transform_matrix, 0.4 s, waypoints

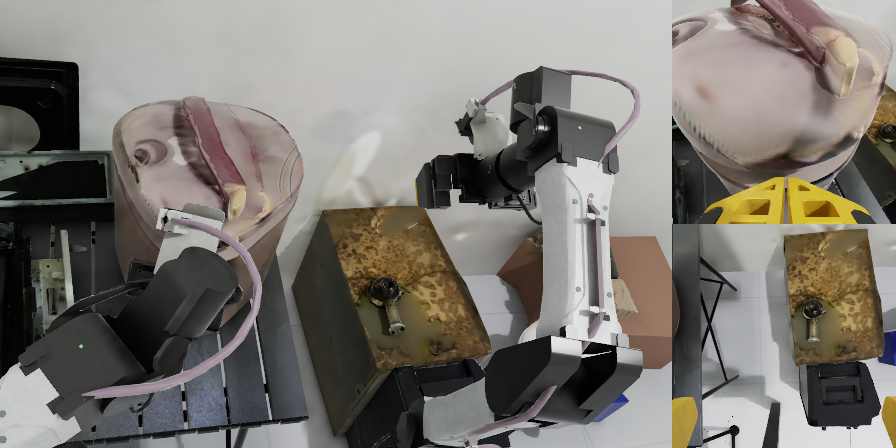R 272 -282 300, 45 -2 -89, -2 -100 1, 94. L 202 85 268, 87 -31 -39, -32 -95 2, 0. Camera -238 190 895, 57 -35 -74, -22 -94 27
right matrix: 0.890 -0.019 0.455 0.272 -0.010 -1.000 -0.021 -0.282 0.455 0.014 -0.890 0.300; gripper: 0.094
left matrix: 0.381 -0.323 0.866 0.202 -0.106 -0.946 -0.306 0.085 0.919 0.025 -0.394 0.268; gripper: 0.000

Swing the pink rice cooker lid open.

right matrix: 0.890 -0.018 0.455 0.272 -0.010 -1.000 -0.021 -0.282 0.456 0.015 -0.890 0.300
left matrix: 0.408 -0.334 0.850 0.201 -0.131 -0.943 -0.308 0.082 0.904 0.014 -0.428 0.258
